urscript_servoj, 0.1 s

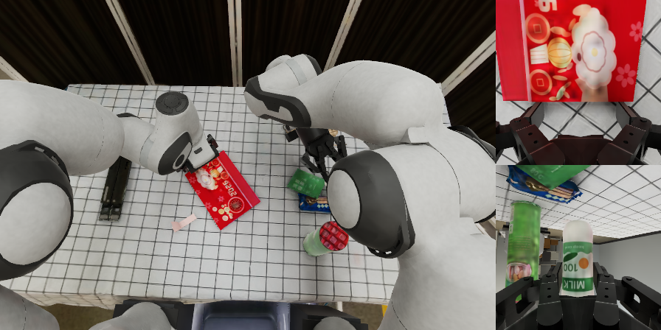R joints 4 43 13 -92 -24 64 -55, 424 -228 141, -78 -53 -34, 56 -83 0, 36. L joints 10 23 -17 -137 18 158 73, 485 167 11, 0 0 -100, -64 77 0, 85. Camera 160 -14 838, 36 3 -93, 7 -100 0
servoj([0.0779, 0.7464, 0.2295, -1.5991, -0.4262, 1.1153, -0.9520]) # right
rq_move(148) # right
servoj([0.1713, 0.4097, -0.2915, -2.3931, 0.3091, 2.7650, 1.2717]) # left
rq_move(1) # left

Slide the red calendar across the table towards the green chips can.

rq_move(255) # right
servoj([0.1381, 0.3830, -0.2916, -2.4433, 0.3135, 2.7920, 1.2334]) # left
rq_move(0) # left
